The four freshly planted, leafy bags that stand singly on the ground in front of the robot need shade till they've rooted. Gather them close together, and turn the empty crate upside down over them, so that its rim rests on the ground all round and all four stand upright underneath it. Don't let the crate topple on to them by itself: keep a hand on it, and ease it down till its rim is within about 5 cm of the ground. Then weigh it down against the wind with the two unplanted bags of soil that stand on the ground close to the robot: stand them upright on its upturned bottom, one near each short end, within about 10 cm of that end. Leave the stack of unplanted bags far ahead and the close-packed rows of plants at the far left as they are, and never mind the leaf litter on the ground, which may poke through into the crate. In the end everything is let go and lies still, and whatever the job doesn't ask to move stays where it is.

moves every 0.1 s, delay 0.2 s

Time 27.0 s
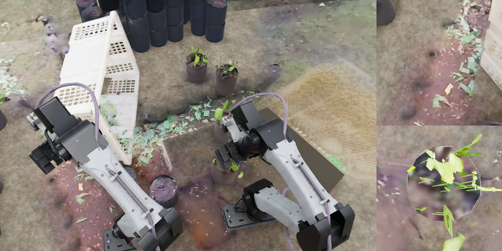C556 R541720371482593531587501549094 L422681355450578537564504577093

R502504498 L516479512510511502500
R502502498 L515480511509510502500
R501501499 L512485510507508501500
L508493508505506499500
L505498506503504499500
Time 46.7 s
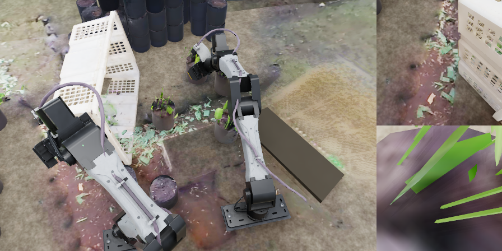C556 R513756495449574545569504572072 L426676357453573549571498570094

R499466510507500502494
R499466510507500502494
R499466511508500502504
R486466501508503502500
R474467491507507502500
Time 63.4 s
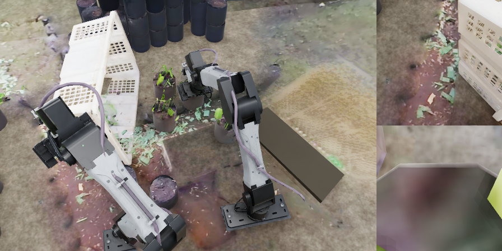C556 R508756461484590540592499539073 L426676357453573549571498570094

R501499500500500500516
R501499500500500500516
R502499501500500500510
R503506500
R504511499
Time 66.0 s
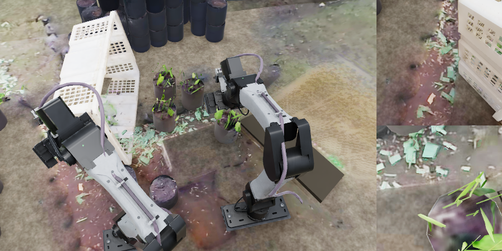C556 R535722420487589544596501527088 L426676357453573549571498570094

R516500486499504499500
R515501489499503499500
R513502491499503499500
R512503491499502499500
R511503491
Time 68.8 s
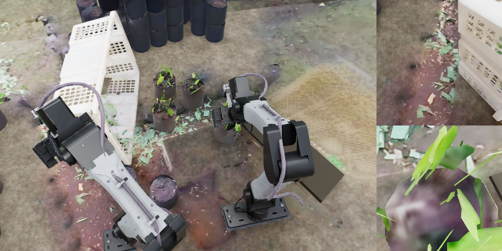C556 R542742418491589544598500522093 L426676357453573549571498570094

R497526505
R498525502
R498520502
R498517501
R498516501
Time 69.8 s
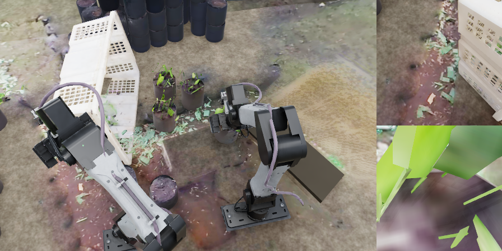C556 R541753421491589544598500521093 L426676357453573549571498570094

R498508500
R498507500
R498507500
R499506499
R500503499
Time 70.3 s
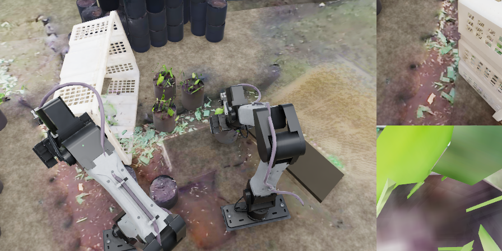C556 R541754421491590543598500521093 L426676357453573549571498570094

hold
hold
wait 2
R500500500500500500494
R500500500500500500494
R500500500500500500488
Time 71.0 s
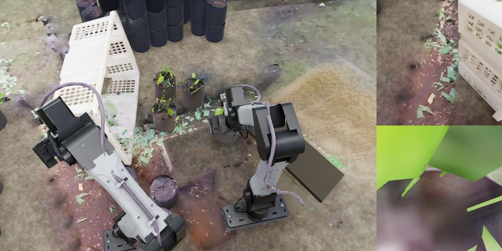C556 R541755421491590543598499521091 L426676357453573549571498570094

R500500500500500500488
R500501500500500500488
R501501500500501500488
R501485500500501500488
R501470500500501500488
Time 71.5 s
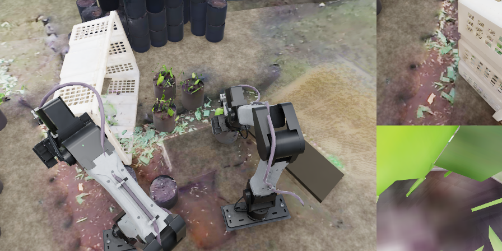C556 R541755421491590543598500522077 L426676357453573549571498570094

R500469503502501500488
R498471510506500501494
R497472517509500502494
R497472517509500502494
R497472517509500502504
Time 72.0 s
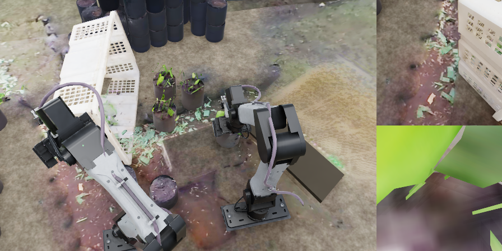C556 R542755417493593536598500521075 L426676357453573549571498570094

R496472517509500502500
R482471522509496502500
R468473527509493502500
R460478526507491502500
R456488520503490502500
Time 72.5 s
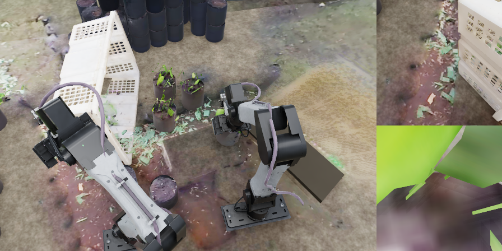C556 R539750420492591540597498524075 L426676357453573549571498570094

R458498516500490501500
R461503513499491500500
R459503514499491500500
R459501516500491501500
R462501517500492501500
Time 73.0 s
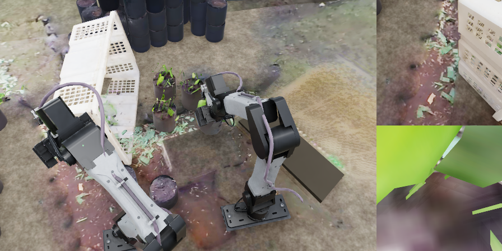C556 R523747426485590540593499538075 L426676357453573549571498570094

R472501513500494501500
R480508509500495501500
R485514506500496501500
R487517505500496501500
R487516504500496501500
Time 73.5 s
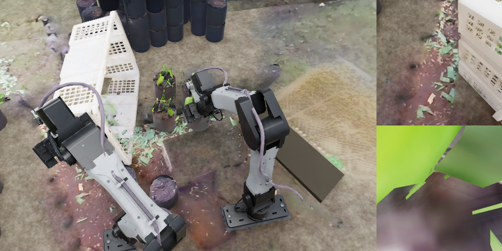C556 R513748430482590539590499544075 L426676357453573549571498570094

R489515502499496501500
R490514501499496500500
R490514500499496500500
R489514501500495501500
R489514501500495501500
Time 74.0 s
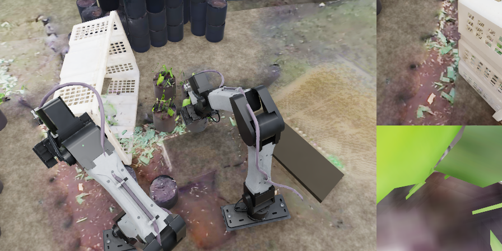C556 R511752431482590539589499545075 L426676357453573549571498570094

R492513499499496500500
R493512497498496500500
R494509497498497500500
R494508497498497500500
R494508498499497501500
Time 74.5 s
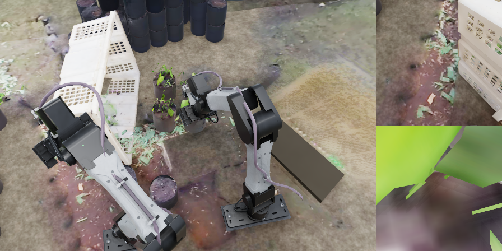C556 R510754432481590540589499546075 L426676357453573549571498570094

R494507498499497501500
R495506498499497500500
R497504497
R497503498
R498503498
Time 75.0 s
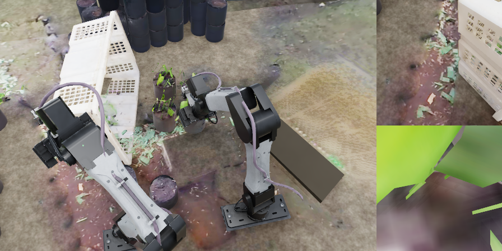C556 R510755432481590539588498547075 L426676357453573549571498570094

R498503498
R498502499
R499503499
R499502499
R499502499
R499502499
R499502499
R499502499
R499502499
R499502499
R499502499499500501514
R499502499499500501514
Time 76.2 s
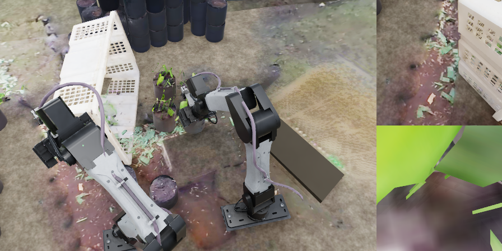C556 R509755432480590539588498548075 L426676357453573550571498570094

R501502498499500500509
R505504497
R505504497
R505504497
R507481493
R510459488499502499500
R505441493500504508500
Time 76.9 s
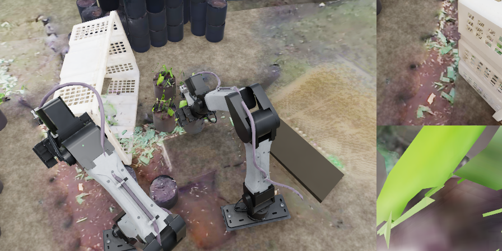C556 R508755431479590537587500549088 L426676357453573550571498570094

R496425508505507518500
R488429514504509524500
R485439514500509526500
R491459510499507519500
R497474505499505512500
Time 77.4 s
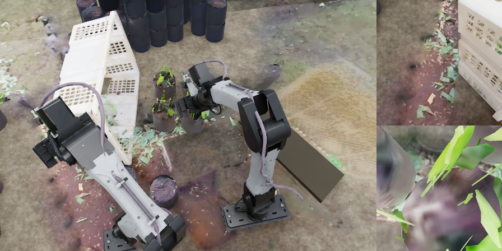C556 R506735430467587536588515544088 L426676357453573550571498570094

R502484501500503506500
R504485502501503504500
R505485503502503502500
R506485504503503502500
R505486504503502502500
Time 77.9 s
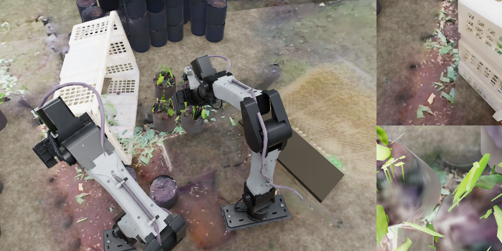C556 R503732430460585534588525541088 L426676357453573550571498570094

R503489503503501501500
R501495502
hold
hold
R499500501500501500500
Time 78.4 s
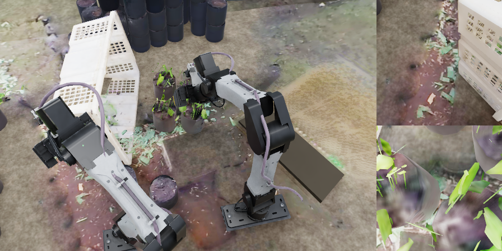C556 R504729431459584537588525540088 L426676357453573550571498570094

R495498504500502502500
R488494509501505506500
R480491514502507510500
R472489517501509513500
R465489518499511516500
R456490518498512520500
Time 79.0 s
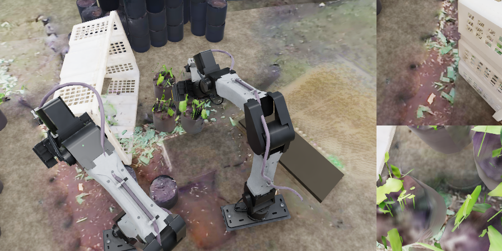C556 R501723437455577545588531535088 L426676357453573550571498570094

R452493517495512523500
R451493516492512525500
R449490514491511528500
R447487512490510530500
R446486508488509531500
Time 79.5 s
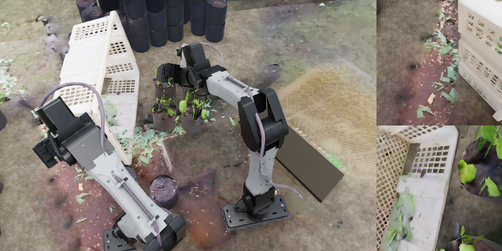C556 R483710447440557556578557524088 L426676357453573550571498570094

R447486505486507531500
R449488502485505530500
R452489500485503529500
R455491498485501527500
R458495496485499525500
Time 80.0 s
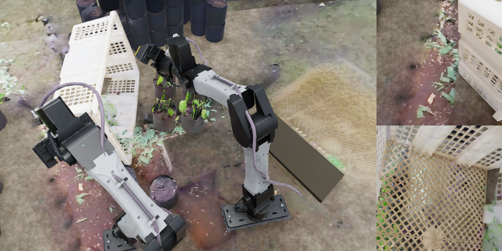C556 R463694450426531560548587515088 L426676357453573550571498570094

R463498495485498522500
R468503495486497517500
R473507496488497513500
R479512497491498508500
R484517498493498503500
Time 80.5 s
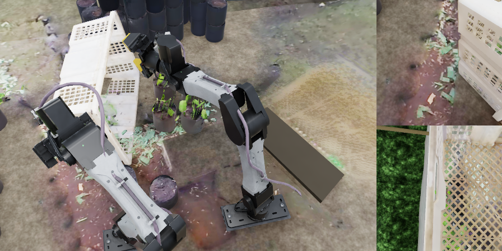C556 R452683449419513556519598505088 L426676357453573550571498570094

R487520499495499500500
R488520500497499499500
R489521500497499498500
R489521500497499498500
R491519500498499498500
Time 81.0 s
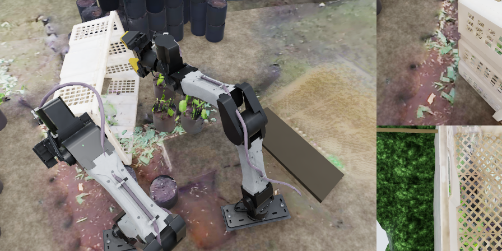C556 R450682449418511556514599501088 L426676357453573550571498570094

R495511500
R499503500
hold
hold
hold
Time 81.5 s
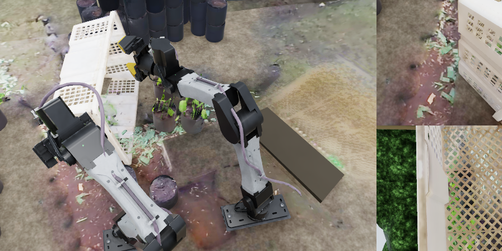C556 R448687449417514554516599499088 L426676357453573550571498570094

R488500508500500500494
R477499515500500499494
R471500519500500499488
R480502513499501499491
R485503513
R488502514
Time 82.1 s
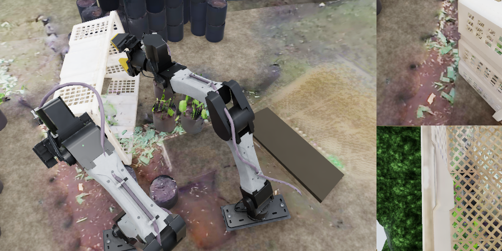C556 R440687452416514553516599499075 L426676357453573550571498570094

R488502514
R489505512
R491505510
R492504509
R493503508
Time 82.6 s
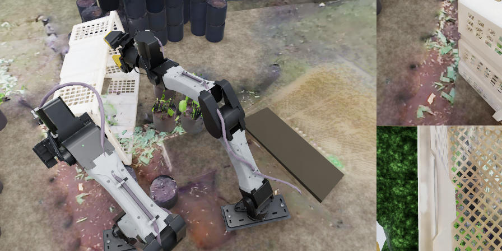C556 R434687457416513553516599500075 L426676357453573550571498570094

R494504508
R494505508
R495505507
R497505506
R499504504
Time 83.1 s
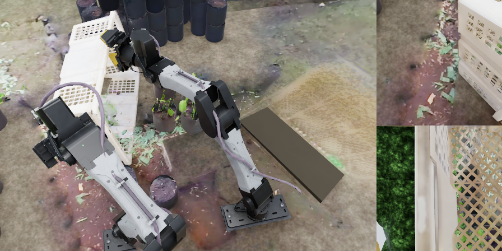C556 R431688459416513553515599500075 L426676357453573550571498570094

R500503504
R501503503
R501503503
R501503503
R500502502
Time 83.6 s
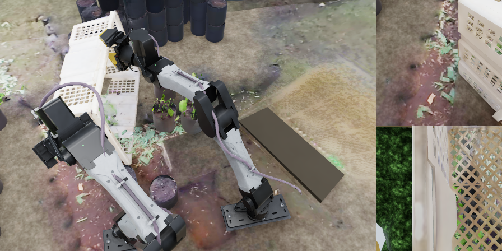C556 R431688459417513554516599500075 L426676357453573550571498570094

hold
hold
hold
hold
R500500500500500500495
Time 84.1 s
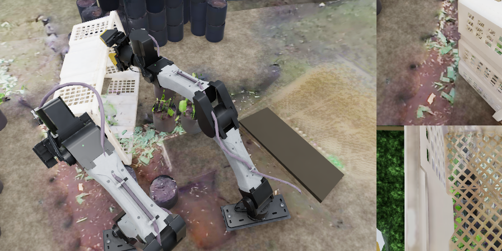C556 R431688460417514555516599499075 L426676357453573550571498570094

R500501499500500500495
R500501500500500500494
R500501500500500500494
R500501500500500500494
R500501500500500500494
R500501500500500500494
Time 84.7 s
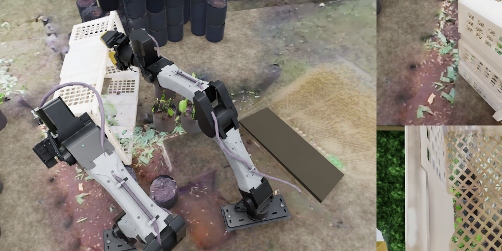C556 R431688460417514555516599499064 L426676357453573550571498570094

R500501500500500500494
R500501500500500500494
R500501500500500500494
R500501500500500500494
R500501500500500500494
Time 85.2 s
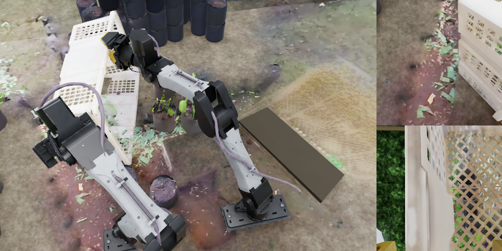C556 R431688460417514555516599499052 L426676357453573550571498570094

R500501500500500500494
R500501500500500500494
R500501500500500500494
R500501500500500500494
R500502500500500500494
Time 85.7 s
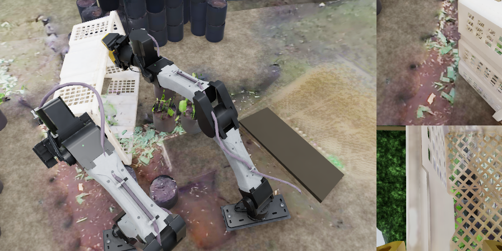C556 R431688460417514555516599499041 L426676357453573550571498570094

R500502500500500499494
R500503500500500499494
R500503500500500499494
R500503500500500499494
R500503500500500499494
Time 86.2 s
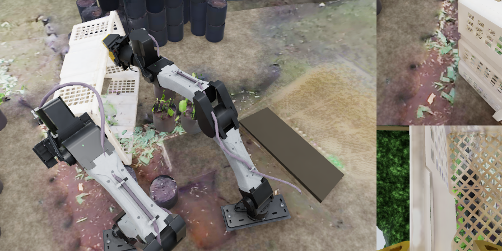C556 R431688460417513555516599499030 L426676357453573550571498570094

R500503500500500499494
R500504499499500499494
R500505500499500499494
R501505500499500498494
R501506500498500498494
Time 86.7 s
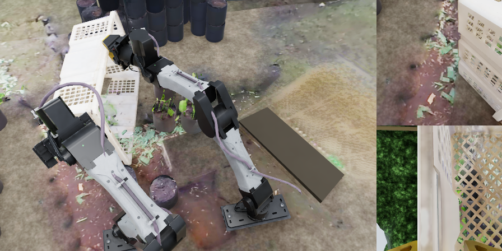C556 R431687460417512555514599501020 L426676357453573550571498570094

R501507500498500498494
R501506500498500499494
R501507500498500499494
R501508500498500499495
R501508500498500499495
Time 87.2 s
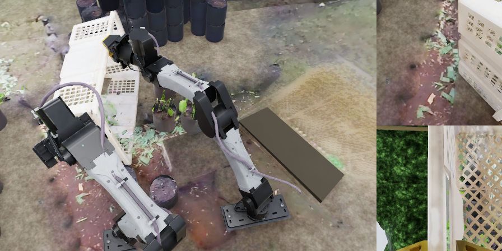C556 R431686460417511555514599502012 L426676357453573550571498570094

R501509500498500499495
R516508500498500502495
R531508500498500506507
R534511499496499507500
R537512498494498509500
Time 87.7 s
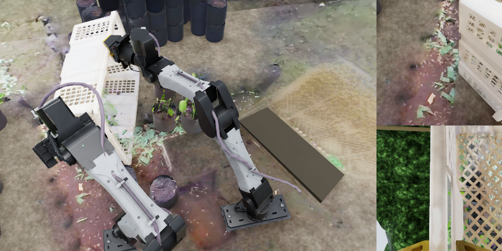C556 R434685459418507556512599505011 L426676357453573550571498570094

R540513498494497509500
R544514498493497510500
R544516498493496508500
R545518498493496507500
R544518498493496506500
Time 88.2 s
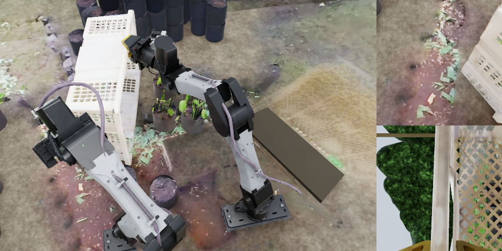C556 R451684460418494557497600505010 L426676357453573550571498570094

R544520498494496504507
R544521498494496502500
R544522498495496500500
R544523498496497498500
R545524498498497497500
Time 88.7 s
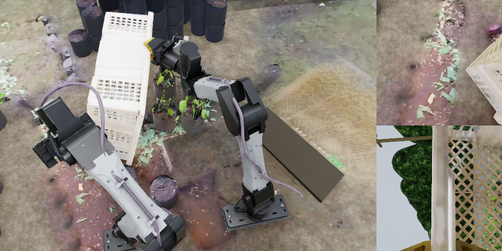C556 R469686460418490557489599501009 L426676357453573550571498570094

R545523498499497497500
R545525498499497494500
R545526498500498490507
R543525497501498488500
R533520497503498489507
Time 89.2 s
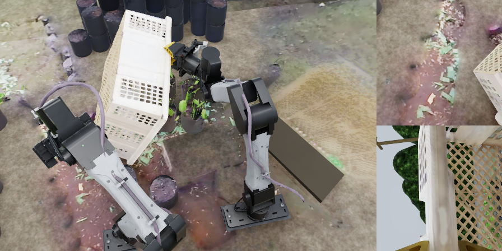C556 R485692460417492556489599497014 L426676357453573550571498570094

R527518497504498489500
R524517496504498489507
R523516496504498490500
R520515495504498491500
R515512495504498492507
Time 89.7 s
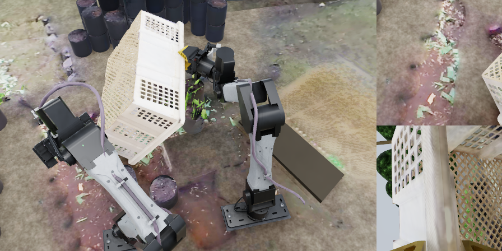C556 R496699461417501556499600496020 L426676357453573550571498570094

R513510494504498493500
R511508494504497493500
R509507494503497494500
R508506494503497494507
R508506493503497495500
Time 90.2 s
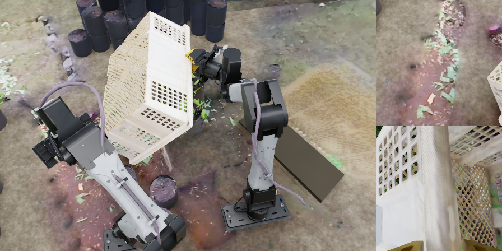C556 R501702461418506557505600497022 L426676357453573550571498570094

R507504493503497496500
R503502493503496497500
R501500493503496497500
R501500493503496497500
R501499493503496498500
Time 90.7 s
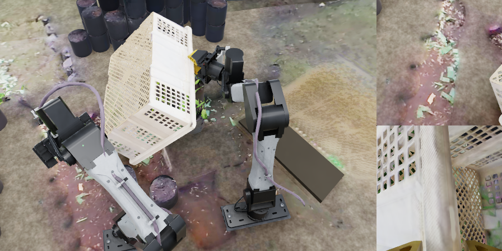C556 R503704461418508557507600497023 L426676357453573550571498570094

R500499493503496498500
R499499493503496498500
R498498493503496499500
R498497493502496499507
R497495494502497500500
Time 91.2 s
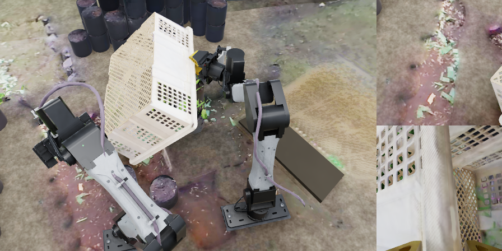C556 R504705461419509557509600497023 L426676357453573550571498570094

R496494495502497500500
R495494496501497501500
R495494497
R496494497
R496494498
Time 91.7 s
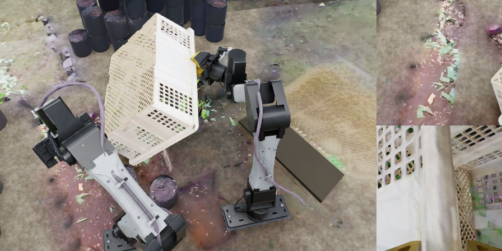C556 R505706461418510557511599498024 L426676357453573550571498570094

R497495499
R497495500
R498495500
R498495501
R499496501
